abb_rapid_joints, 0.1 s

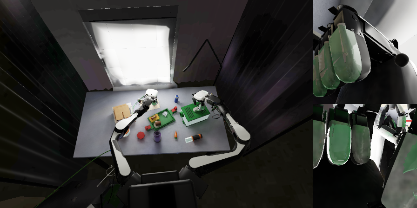R joints -23 -41 81 78 -23 -133, 475 -330 167, -23 65 -72, -96 -26 7, 34, tips 47 101 70, 48 42 73, 23 73 8, 36 71 -7, 49 71 -22. L joints 21 -106 114 -76 -15 128, 623 -19 58, 0 -53 -85, 97 -19 12, 24, tips 28 -98 75, 28 -46 78, 18 -73 13, 35 -70 1, 50 -70 -13. Camera -133 8 1280, 51 -2 -86, -9 -100 -2
T_ROB_R: MoveAbsJ [-23.3,-40.7,81.3,78.3,-23.0,-133.2], vmax, fine, tool0;
T_ROB_R: g_MoveTo 33.9;
T_ROB_R: Set_thumb [47.4,101.2,70.0];
T_ROB_R: Set_index [48.0,42.2,73.2];
T_ROB_R: Set_middle [23.2,72.7,8.4];
T_ROB_R: Set_ring [36.4,71.4,-7.2];
T_ROB_R: Set_little [49.0,71.2,-21.6];
T_ROB_L: MoveAbsJ [21.2,-105.9,114.0,-75.8,-15.0,127.9], vmax, fine, tool0;
T_ROB_L: g_MoveTo 23.7;
T_ROB_L: Set_thumb [28.1,-97.5,75.1];
T_ROB_L: Set_index [27.7,-45.8,77.9];
T_ROB_L: Set_middle [17.7,-73.1,12.5];
T_ROB_L: Set_ring [34.7,-70.1,1.3];
T_ROB_L: Set_little [50.5,-70.4,-13.2];

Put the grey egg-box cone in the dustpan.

T_ROB_R: g_MoveTo 40.2;
T_ROB_R: Set_thumb [47.4,100.5,69.8];
T_ROB_R: Set_index [48.0,43.0,73.0];
T_ROB_L: MoveAbsJ [21.8,-109.7,121.2,-75.1,-14.1,125.9], vmax, fine, tool0;
T_ROB_L: g_MoveTo 0.0;
T_ROB_L: Set_thumb [28.1,-97.6,75.1];
